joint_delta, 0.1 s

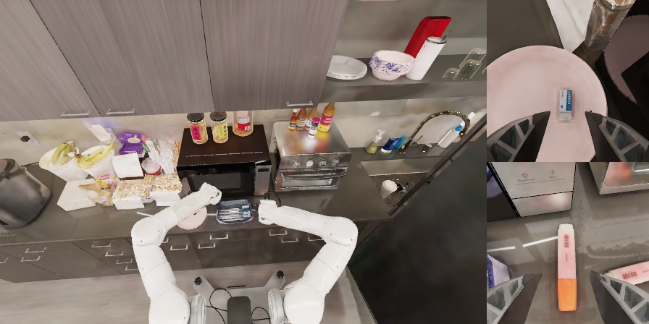R joints 13 -42 -24 -111 143 7 -65, 510 -178 70, 56 -10 -82, -18 -98 0, 46. L joints -6 -59 15 -82 -157 -31 89, 540 231 75, 27 46 -85, 92 -39 9, 35. Camera -96 -18 1129, 67 -4 -74, -6 -100 -1

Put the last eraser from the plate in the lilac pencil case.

R500500500500500500500501 L506502504501501501490501
